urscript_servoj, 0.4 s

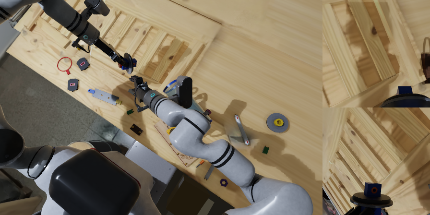R joints 68 86 -126 -102 -103 -46 302, 312 143 205, 14 78 -61, -59 -43 -69, 40. L joints -55 -41 134 73 51 76 -173, 371 244 195, 10 -41 -91, -37 -86 35, 32. Camera 228 -95 763, 11 19 -97, 54 -84 -10
servoj([1.1942, 1.4989, -2.2064, -1.7820, -1.7981, -0.8013, 5.2697]) # right
rq_move(97) # right
servoj([-0.9611, -0.7212, 2.3362, 1.2704, 0.8863, 1.3337, -3.0163]) # left
rq_move(128) # left

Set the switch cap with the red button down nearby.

servoj([1.1222, 1.4943, -2.1249, -1.7939, -1.7858, -0.7961, 5.2220]) # right
rq_move(93) # right
servoj([-1.0176, -0.7683, 2.3041, 1.2217, 0.8626, 1.3439, -3.1572]) # left
rq_move(255) # left
